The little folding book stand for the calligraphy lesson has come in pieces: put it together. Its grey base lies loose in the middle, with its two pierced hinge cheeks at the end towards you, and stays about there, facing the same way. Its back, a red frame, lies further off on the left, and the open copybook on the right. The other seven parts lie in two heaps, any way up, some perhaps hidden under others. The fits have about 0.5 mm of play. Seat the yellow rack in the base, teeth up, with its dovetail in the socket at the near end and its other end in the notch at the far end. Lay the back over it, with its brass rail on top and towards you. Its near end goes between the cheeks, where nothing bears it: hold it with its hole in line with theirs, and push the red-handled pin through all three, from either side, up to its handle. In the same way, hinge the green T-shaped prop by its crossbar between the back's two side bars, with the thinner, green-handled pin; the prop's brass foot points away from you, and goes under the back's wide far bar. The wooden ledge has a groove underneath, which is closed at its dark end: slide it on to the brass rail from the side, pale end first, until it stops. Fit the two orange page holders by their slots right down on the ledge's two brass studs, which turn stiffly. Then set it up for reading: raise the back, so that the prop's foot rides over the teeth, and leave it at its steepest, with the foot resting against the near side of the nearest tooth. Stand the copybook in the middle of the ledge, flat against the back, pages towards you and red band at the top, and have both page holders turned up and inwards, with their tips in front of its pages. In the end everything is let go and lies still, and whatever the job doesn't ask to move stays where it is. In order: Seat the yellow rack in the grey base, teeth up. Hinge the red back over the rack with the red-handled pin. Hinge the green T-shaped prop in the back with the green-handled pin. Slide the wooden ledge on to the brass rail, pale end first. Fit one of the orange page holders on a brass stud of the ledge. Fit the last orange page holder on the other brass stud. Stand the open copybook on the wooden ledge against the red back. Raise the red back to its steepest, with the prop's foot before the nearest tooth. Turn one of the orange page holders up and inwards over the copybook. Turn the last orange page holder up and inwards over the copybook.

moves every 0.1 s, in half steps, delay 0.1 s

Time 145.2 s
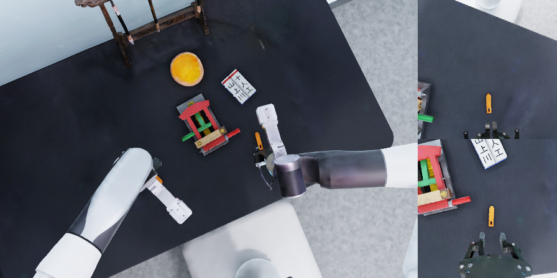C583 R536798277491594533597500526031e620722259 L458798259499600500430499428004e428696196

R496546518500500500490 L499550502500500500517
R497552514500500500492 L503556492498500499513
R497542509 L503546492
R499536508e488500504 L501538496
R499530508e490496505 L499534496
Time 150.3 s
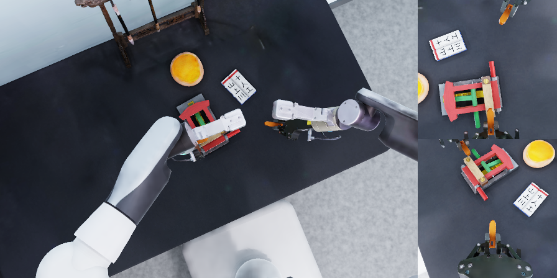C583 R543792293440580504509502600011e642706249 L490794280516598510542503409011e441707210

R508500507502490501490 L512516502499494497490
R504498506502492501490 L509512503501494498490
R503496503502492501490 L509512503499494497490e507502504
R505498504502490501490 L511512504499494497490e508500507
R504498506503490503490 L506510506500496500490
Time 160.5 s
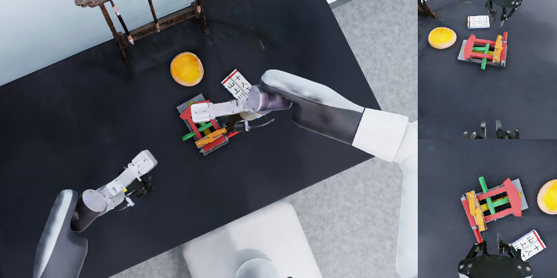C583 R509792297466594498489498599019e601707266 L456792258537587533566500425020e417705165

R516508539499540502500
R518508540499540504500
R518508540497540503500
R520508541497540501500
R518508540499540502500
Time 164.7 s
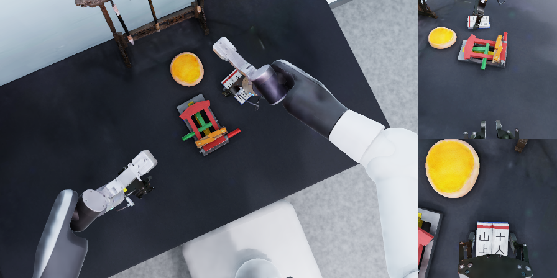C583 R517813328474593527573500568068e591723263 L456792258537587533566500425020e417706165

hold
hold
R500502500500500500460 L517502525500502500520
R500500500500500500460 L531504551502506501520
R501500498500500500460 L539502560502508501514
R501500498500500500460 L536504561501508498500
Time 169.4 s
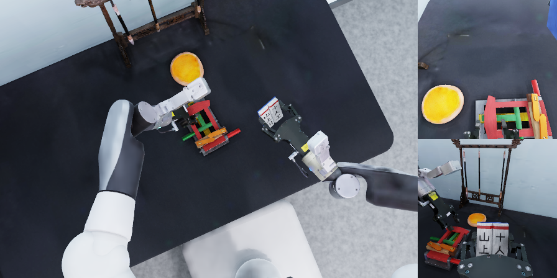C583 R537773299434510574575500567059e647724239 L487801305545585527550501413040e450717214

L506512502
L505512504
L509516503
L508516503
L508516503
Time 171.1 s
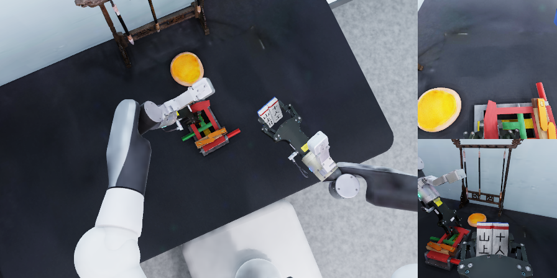C583 R537773299434510574574500567059e647724240 L489806307546585527549501413026e454720216

hold
hold
L501484498514500509490
L501468496526500515490
L503456492534502518490
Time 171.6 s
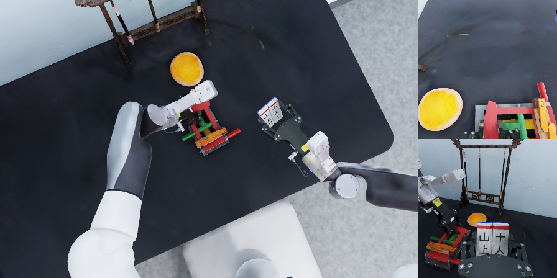C583 R537773299434510574574500567059e647724240 L489804307542585533550509414026e450719214

L505456491534502518490
L506456487533502520490
L508458484533500520490
L510460482534500518490
L511462480532502517490
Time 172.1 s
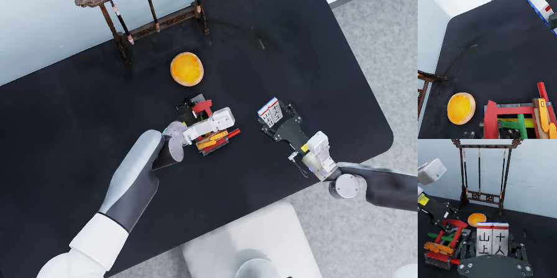C583 R537773299434510574574500567059e647724240 L491794304527577558545544422026e436715203

L512464477532502517490
L513466475534502518490
L515470474532500517490
L516472472532500517490
L519474470532502517490
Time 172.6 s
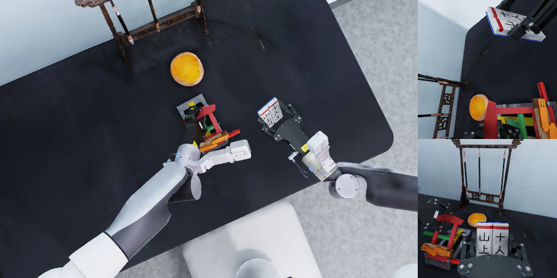C583 R537773299434510574574500567059e647724240 L493786299515559579534572439026e431718196

L519476469532502517490
L519480469532500517490e504540482
L518486472526500515490e508540484
L515492480518500508490
L512494485514500507490
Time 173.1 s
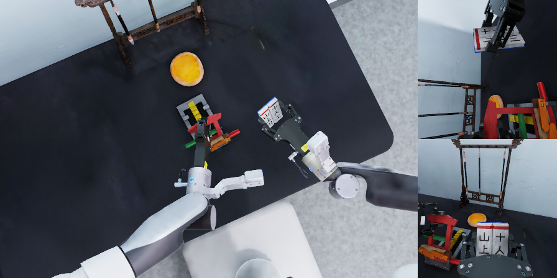C583 R537773299434510574574500567059e647724240 L497781293508538592521590461026e432725192

L512494485514500507490
L506498496502502501490
L500504506491502495490
L499504508491500495490
L497504508491500495490
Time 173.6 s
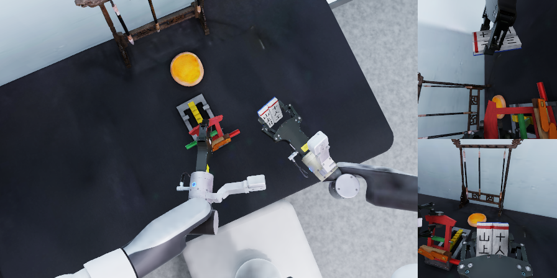C583 R537773299434510574574500567059e647724240 L498780292507535594519592465026e432726192

L497504509488500492490
L497504508490500492490
L501500504
hold
hold
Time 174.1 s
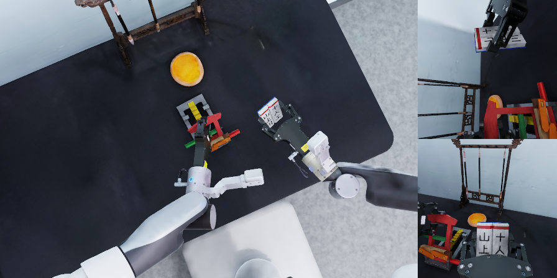C583 R537773299434510574574500567059e647724240 L497781293508540591523588459026e431725192

hold
hold
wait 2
L503500499500500500515
L503500499500500500515
L500500500502500501512
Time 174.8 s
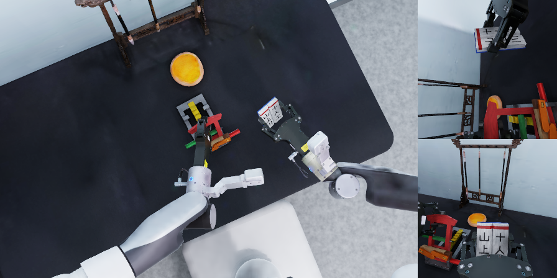C583 R537773299434510574574500567059e647724240 L497781293509540591523588459032e431725192

hold
hold
hold
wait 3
R474498491500504500490 L498492482
R446496479500510500490 L496484463
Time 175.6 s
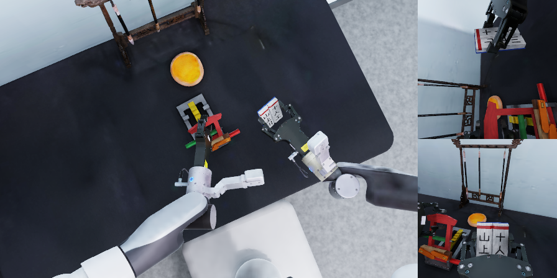C583 R537773299434510574574500567059e647724240 L497781293509540591523588459039e432725192

R424492468499510502490 L495480454
R450494479499506502490 L497488472
R450494479499506502490 L488498468497502501500
R444496479500512500490 L479502457497502503500
R424492468499510502490 L471504450
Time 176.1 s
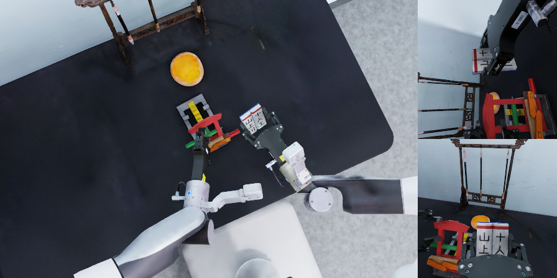C583 R524772294442510581581499558059e635734244 L495778283509541591522588458039e427723186

R452494479 L481500470499500502500
R451498481499506502490e455548489 L474510470499502504500
R445504483502512501490e439564481 L466518459498504506500
R428508469499510502490 L455524453496502507500
R438524479501506503490 L456522451496502505500
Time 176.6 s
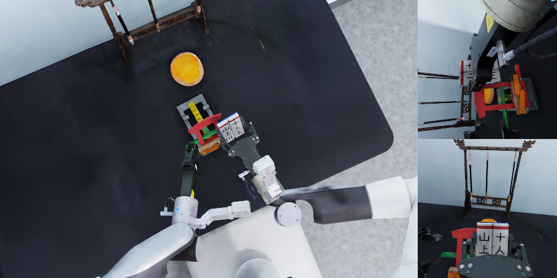C583 R509772289449509585586500551059e620747244 L488781273509542590518588457039e422719177

R444534489e448550467 L456520451498502506500
R456542493504500501490e461548459 L458520456498502506500
R475530493 L475512474
R491514497 L479508480499500504500
L480506478
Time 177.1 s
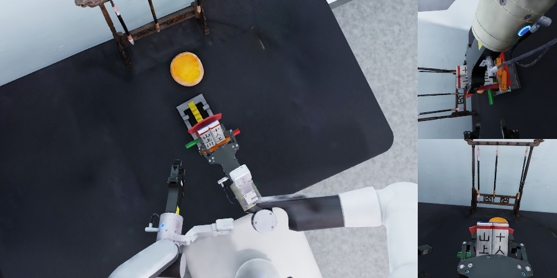C583 R499778286450506586586500550059e609757238 L479786264509544589513588455039e419715167

Re506516477 L478508478497500501500
Re508518471 L482506483
R504508499 L487504487499502502500
L491504490
L491504490
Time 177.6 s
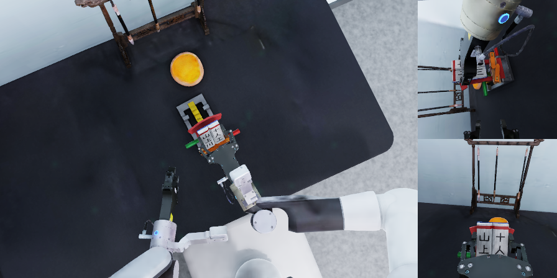C583 R498779286450506586586500550059e610759235 L475788259509545589511588454039e418713163

Re504516476 L489502490
Re505518472 L489504490499500502500
R503506499 L492502493
L497500497
hold
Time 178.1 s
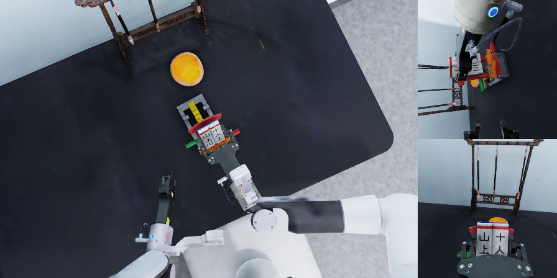C583 R499779286450506586587500550059e610760232 L473789257508546588510588453039e417712160

hold
hold
hold
hold
hold
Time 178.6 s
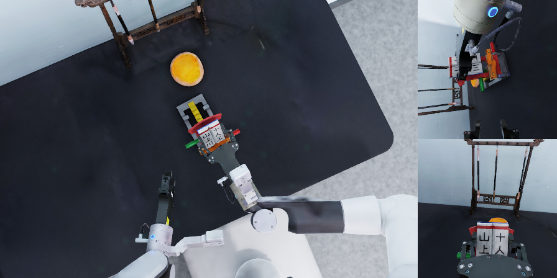C583 R499778286450506586587500550059e610761232 L473789257509546588510588454039e417712160

hold
R496506505500502500490
R490510511502504501490
R489510513
R491508514
R496504511e496508486
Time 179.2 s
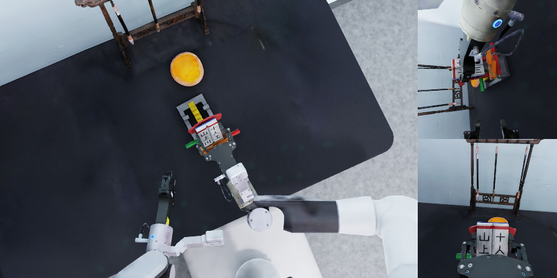C583 R497781288451506587587500549059e608762231 L473789257509546588510588454039e417712160

R499506504e500510481
R503514497
R503514497
R503514497498500499490
R504516495
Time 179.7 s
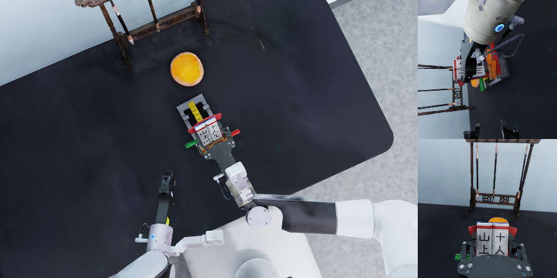C583 R497782288451505587587500549059e607763229 L473789257509546588510588454039e417712160

R504516495
R503510497e505506487
R501504498e505506487
hold
hold
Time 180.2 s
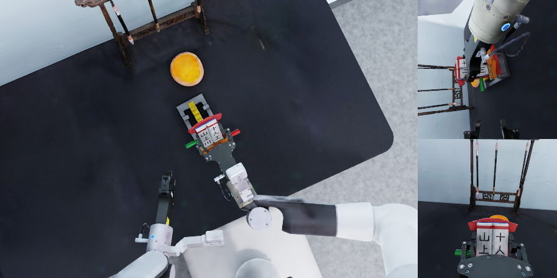C583 R497784288451506587587500549059e607764227 L473789257509546588510588454039e417712160

hold
hold
R502500501498500499514 L500500500500500500484
R502500501498500499511 L500500500500500500484
R502500501500500500510 L500500500500500500488
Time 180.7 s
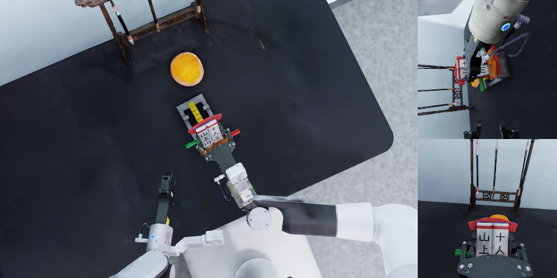C583 R497784287451506587587500549062e608764227 L473789257509546588510588454031e417712160

hold
hold
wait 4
R519488488
R540476476
R560482493499498497500
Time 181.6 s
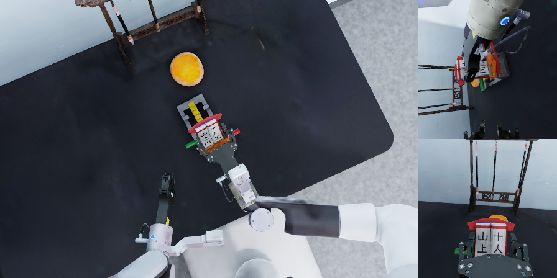C583 R500782286451506587587500549068e611763227 L473789257509546588510588454024e417712160

R568492513
R571494527499498496500e571472497
R569502522499488489500e582460501
R572514518497482484500
R564514518497486484500
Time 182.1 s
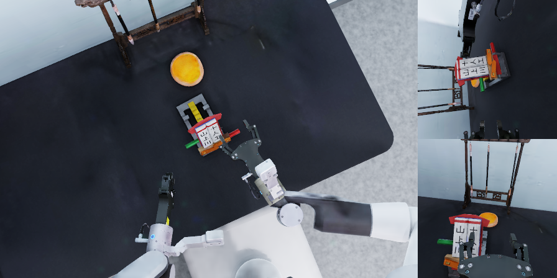C583 R515781289445510583583497555068e628756227 L473789257509546588510588454024e417712160

R561512519497484484500
R564514518498478482500
R558508522501484484500
R529500514517490474500 L527504514
R505496504532490462500 L553508525
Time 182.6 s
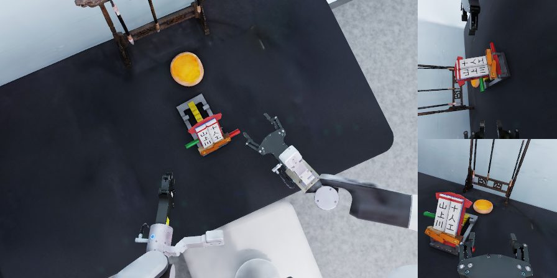C583 R529785292436520574572484567068e644741229 L474789257508546588510588453024e418713162

R500496500535490459500 L571510528
R499496502537488460500 L569512528
R499496502538488458500 L571512528
R499498502535490459500 L571512528
R497496501535488459500 L569512528
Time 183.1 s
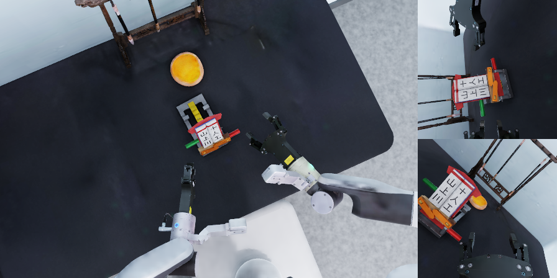C583 R529785292436520574551439560068e644738232 L489791264508546588510588453024e423722176

R497496501538488458500 L571512528
R499496502537488460500 L569512528
R523502506519484470500 L569512528
R546508514502482482500 L566512529502502501500
R558508522499484485500 L563510526
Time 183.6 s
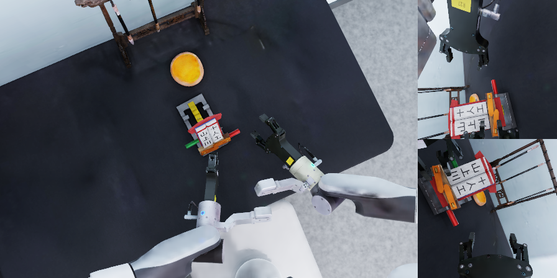C583 R532785292433523570520414547068e645733235 L505794272508546589510588454024e432731188

R541506516499490489500 L541508516
R535504514501492490500 L519504507
R528504510501490492500 L504502501
R532504513501492492500
R524504510500494494500
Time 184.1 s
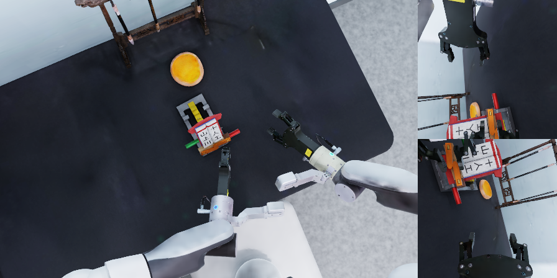C583 R541787295428530563507413549068e652723233 L511795275509545589509588454024e438735192

R520504509500494494500
R517502506499494496500
R516502508499496496500
R514502507501496496500
R514502507501496496500
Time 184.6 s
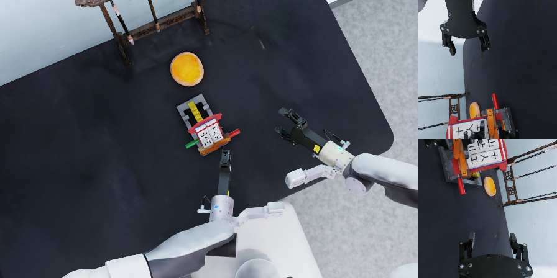C583 R545788296427534559500414550068e654719232 L512795274509545589510588454024e438735193

R511502504
R505500504
hold
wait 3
L502508513501500498500
L504514525
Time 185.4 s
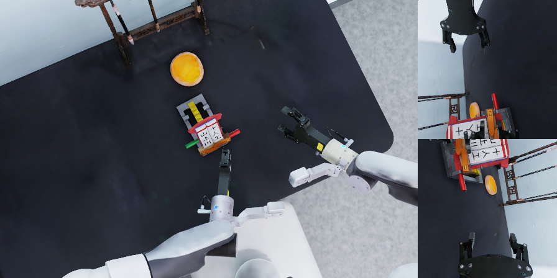C583 R547789297426535558499413550068e654718232 L512795275509545589510588454024e438736193

L504516527501498498500
L504512520
L504510514501498498500
L502508513
L502508511
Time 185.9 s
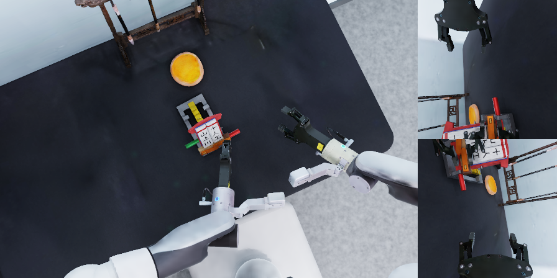C583 R547789297426535558499413550068e654718232 L512798280508544589512589455024e441737195

L502506513
L504506514
L502504511
L500500506
hold
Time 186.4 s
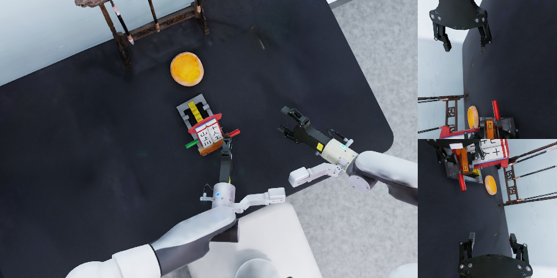C583 R547789297426535558499413550068e654718232 L513800283508544589512589455024e442738196

hold
hold
L499498502500500500483
L500500500500500500483
L500500500500500500490
hold
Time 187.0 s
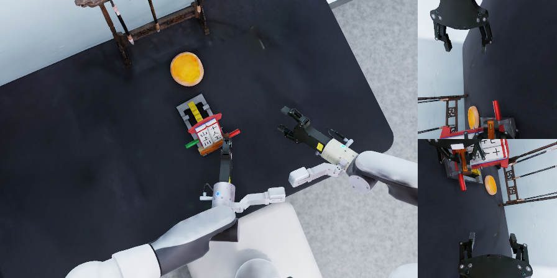C583 R547789297426535558499413550068e654718232 L513800283508544589512589455011e442737196

hold
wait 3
L500500500492508510490
L500502500486516523490
L499500502484518528490
L498500499486518529490
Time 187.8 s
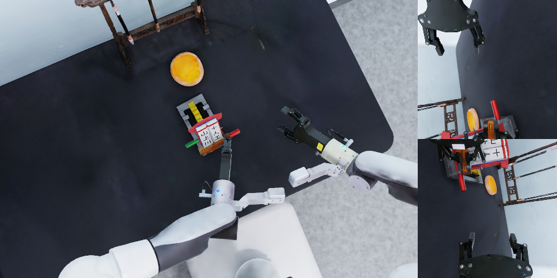C583 R547789297426535558499413550068e654718232 L513800283510551586500586449011e442731201

L498500499486518529490
L498500499484518528490
L498500499484518528490
L498500499484518528490
L497500501485516531490
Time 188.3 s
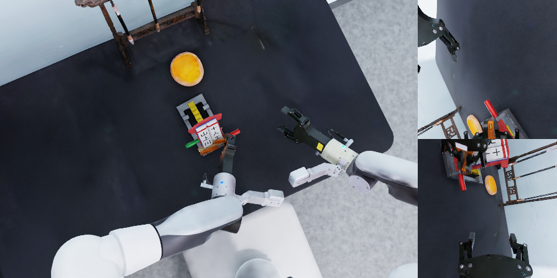C583 R547789297426535558499413550068e654718232 L512800283508565576472574440011e446714212

L497500501485516531490
L497500501484518528490
L496500501484518528490
L496500501485518531490
L496500501485516531490
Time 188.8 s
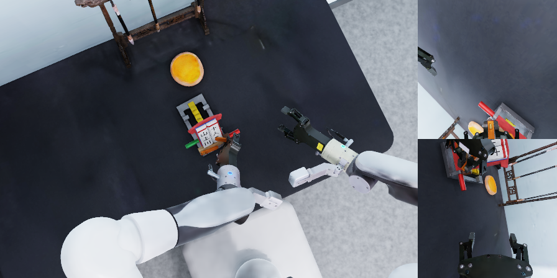C583 R547789297426535558499413550068e654718232 L512800283501576565445555437011e456699220

L497500501492510518490e522484510
L497500501498504506490e498504499
hold
hold
hold
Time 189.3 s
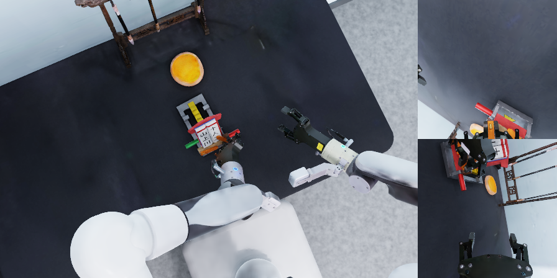C583 R547789297426535558499413550068e654718232 L512800283497579561436545438011e461694223

R500500500500498500460 L500502500500498500514
R500500500500500500460 L500502500500500500511
R502500501500500500465 L500502500500500500509
R501498498500500500483
R501500498500500500494
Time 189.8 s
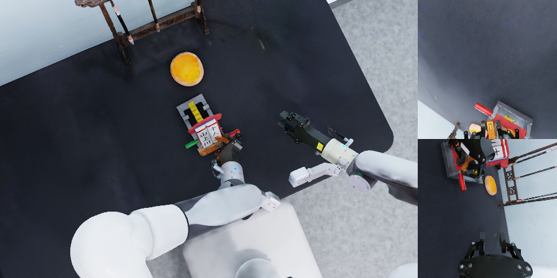C583 R547789297426535558498413550027e654718232 L512800283497579561436545437021e461694223

hold
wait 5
L500476481
L500452464
L500454470
R475504485 L476470473500494494500e452494475
